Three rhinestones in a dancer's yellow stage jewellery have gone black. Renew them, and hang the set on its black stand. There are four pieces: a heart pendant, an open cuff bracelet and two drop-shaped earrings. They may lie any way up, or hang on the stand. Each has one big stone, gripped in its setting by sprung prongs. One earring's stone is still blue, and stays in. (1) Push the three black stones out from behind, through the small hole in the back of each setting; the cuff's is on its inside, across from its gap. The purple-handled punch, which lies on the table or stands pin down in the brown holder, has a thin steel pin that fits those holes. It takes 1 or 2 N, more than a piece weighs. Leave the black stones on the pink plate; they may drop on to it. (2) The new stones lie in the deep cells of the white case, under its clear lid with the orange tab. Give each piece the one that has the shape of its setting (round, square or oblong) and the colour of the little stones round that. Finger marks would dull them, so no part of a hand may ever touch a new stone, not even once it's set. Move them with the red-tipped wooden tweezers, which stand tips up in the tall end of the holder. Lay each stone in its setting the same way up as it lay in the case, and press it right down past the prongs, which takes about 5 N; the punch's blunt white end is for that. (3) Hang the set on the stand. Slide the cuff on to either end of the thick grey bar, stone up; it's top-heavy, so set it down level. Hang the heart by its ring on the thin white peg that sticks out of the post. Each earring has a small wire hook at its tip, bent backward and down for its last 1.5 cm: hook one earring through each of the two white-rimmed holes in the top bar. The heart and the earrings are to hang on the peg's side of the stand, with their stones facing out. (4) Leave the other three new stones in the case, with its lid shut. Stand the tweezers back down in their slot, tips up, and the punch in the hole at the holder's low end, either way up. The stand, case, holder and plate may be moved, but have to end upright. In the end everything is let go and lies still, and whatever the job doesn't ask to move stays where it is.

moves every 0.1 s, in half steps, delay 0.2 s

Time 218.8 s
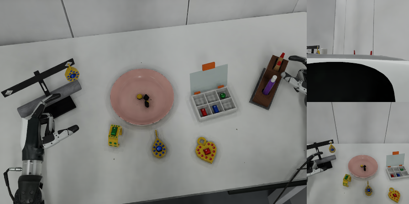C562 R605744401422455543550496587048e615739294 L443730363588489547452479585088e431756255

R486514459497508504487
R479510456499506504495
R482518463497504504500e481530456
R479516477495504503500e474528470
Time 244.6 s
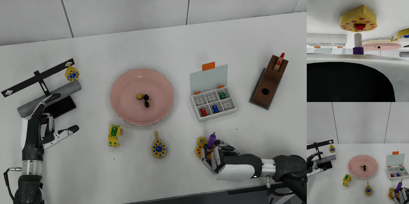C562 R542757350460545580410499456014e624737281 L443730363588489547452479585088e431756255

hold
hold
R498504500500498502491
R496506499
R496508501
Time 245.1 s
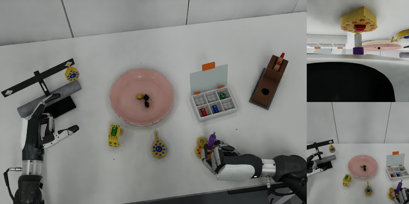C562 R542758349459546579411498455014e624738281 L443730363588489547452479585088e431756255

R498506502
R498506502
R498510502e487514494
R500512500e489514492
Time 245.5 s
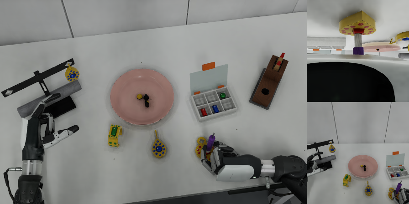C562 R541759349459545579411497455014e622739280 L443730363588489547452479585088e431756255

R502514498
R505518497496502497491
R505522495495502495491
R505524493495500495491
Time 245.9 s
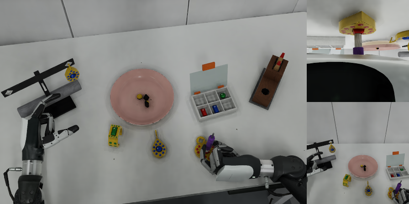C562 R541759350458544580411497455014e621740280 L443730363588489547452479585088e431756255

R505524495495500495491
R507528493493502495491
R507532493493502495491
R507534491491500493491
R508538489491500493491
R508542489489500492491
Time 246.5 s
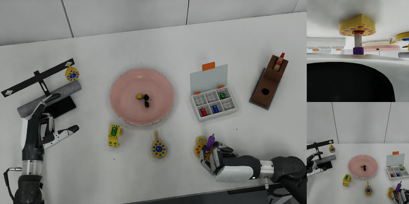C562 R541759349458544580411497455014e621741279 L443730363588489547452479585088e431756255

R510546487489500490491
R510550487490500488491
R500500500500500500491
hold
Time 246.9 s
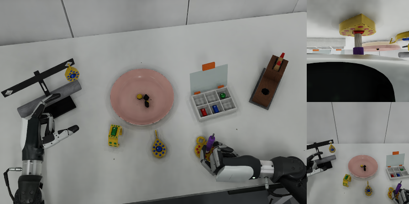C562 R541759349458544579411497455014e621741279 L443730363588489547452479585088e431756255

R502506498
R502506498
R502502500
R500496500
R495496503
R495496505499500496491
R495496505
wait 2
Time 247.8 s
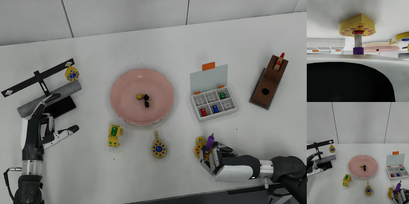C562 R541759349459546579411497455014e621740280 L443730363588489547452479585088e431756255

hold
R499494504
R497492506
R497492506
R499492504
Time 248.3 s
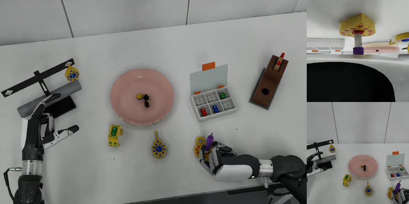C562 R540759350459547578411498455014e621740280 L443730363588489547452479585088e431756255

R500492502
R500494502
R500494502
R500494502
R500494502
R500494502
R500494502
R500496502
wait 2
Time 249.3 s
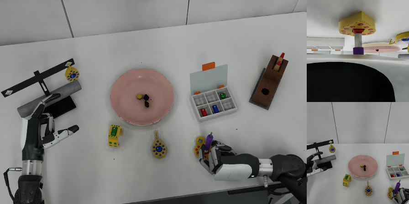C562 R540759350459547579411498455014e622740281 L443730363588489547452479585088e431756255

R500496502
R500496502
R500496502
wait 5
R498502500
R498504502
R498508502
R498510500
R500512498
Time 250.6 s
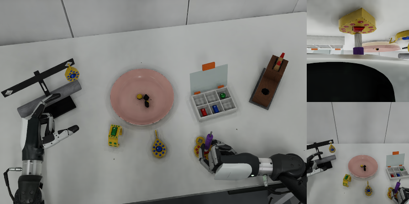C562 R540758350460547579411498455014e621740281 L443730363588489547452479585088e431756255

R499510496
R499512494
R501516494498500498491
R501518494
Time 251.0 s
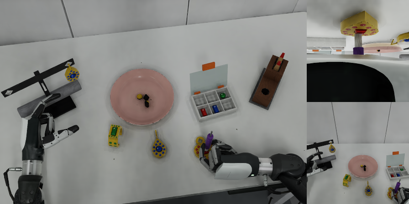C562 R540759351460546579411498455014e621740281 L443730363588489547452479585088e431756255

R501520492497500495491
R502522490495500495491
R502526490495500495491
R502530488493498495491
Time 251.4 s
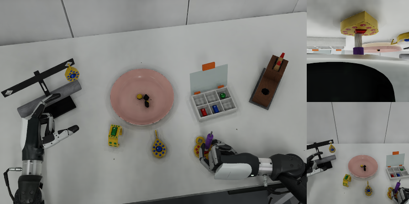C562 R540759351460546579410499455014e621740281 L443730363588489547452479585088e431756255

R504534488493498495491
R504538486491500493491
R506542487491500493491
R504544485489500490491
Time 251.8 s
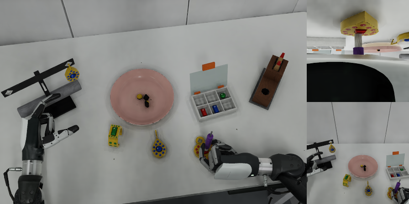C562 R540759351460546579411498455014e621740281 L443730363588489547452479585088e431756255

R507548483489500490491
R507552483489500490491
R507556481487500490491
R500500500500500500491
hold
R500508498
R500508498
R500488498
R502468498
R506458501493500505491
R511458508490502511491
R520466515485502518491
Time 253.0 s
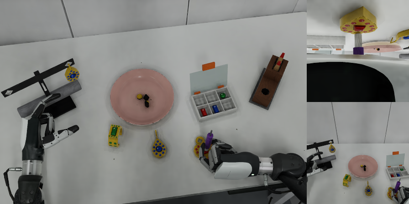C562 R541755350459549577410495456014e622739281 L443730363588489547452479585088e431756255

R525472520478504523491
R527480522476504525491
R527482522476504525491
R527484522476504525491e504490511
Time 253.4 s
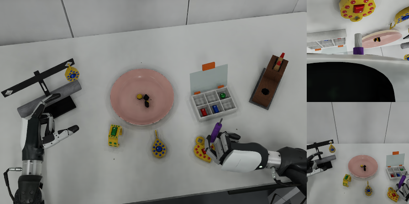C562 R545749354453552571412474460014e624737282 L443730363588489547452479585088e431756255

R525484522476504527491e504490511
R525486520476502525491
R524488518476502527491
R524488518476504527491
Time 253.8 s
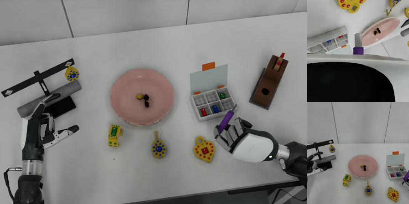C562 R550744358444555562418451470014e624736283 L443730363588489547452479585088e431756255

R523488520478504527491
R520490517477504529491
R520492517477504531491
R520492517477502531491
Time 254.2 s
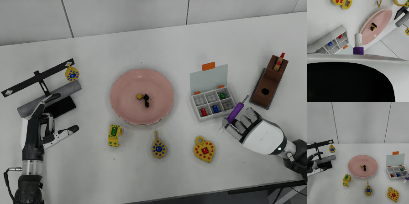C562 R555741362435553554429431482014e623737284 L443730363588489547452479585088e431756255

R520492517475502529491e499500504
R520492517475504529491e501498504
R516494515478502527491
R518498515478502527491
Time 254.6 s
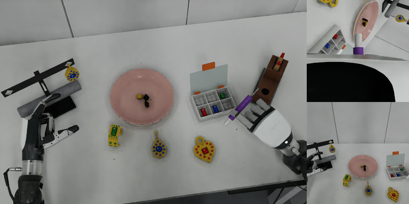C562 R559738366425545548447415497014e622738284 L443730363588489547452479585088e431756255

R520498517475504529491
R518498517475504529491
R516498515477502529491
R518500513477502529491e502498500
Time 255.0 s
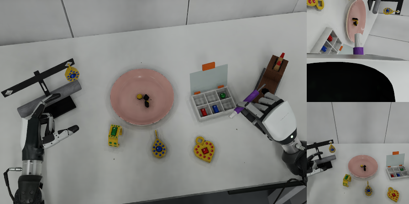C562 R563736370417537542466407513014e622738284 L443730363588489547452479585088e431756255

R518502515475504529491e504496501
R514506514476502527491
R514500514477502529491
R514498512477502529491
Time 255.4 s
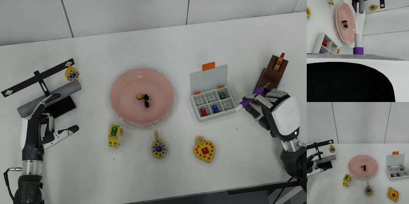C562 R567736374411525539487406531014e621739284 L443730363588489547452479585088e431756255

R514498512477502529491
R515500510477502529491e505496497
R515498510477502531491e506494499
R512502512478502527491
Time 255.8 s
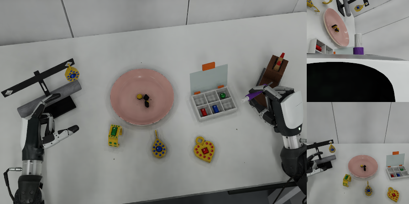C562 R571734377408510537509411546014e621739284 L443730363588489547452479585088e431756255

R516500515478502527491
R516500515477502529491
R518500515478504527491
R518500515478504527491
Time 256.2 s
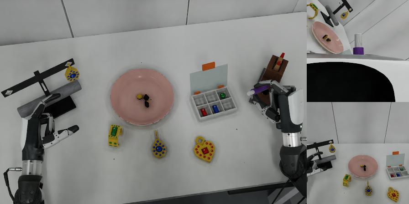C562 R574733381407496537527424560014e621739283 L443730363588489547452479585088e431756255

R518500515477502529491
R518498515477502529491
R518498515476502527491
R518498515478502527491
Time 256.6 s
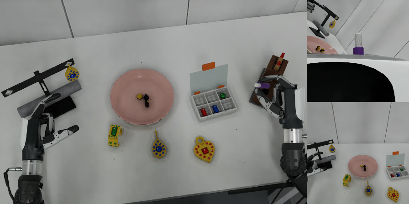C562 R577733384410482540543443570014e621739283 L443730363588489547452479585088e431756255

R520498515478504527491e497506493
R518498513480504525491e495508493
R517496511484502524491
R511500510485502520491
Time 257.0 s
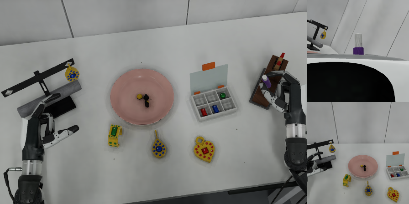C562 R582732388416472546553465577014e622738283 L443730363588489547452479585088e431756255

R511502510485502516491
R511500508488502514491
R511500510488502514491
R509498509490502513491
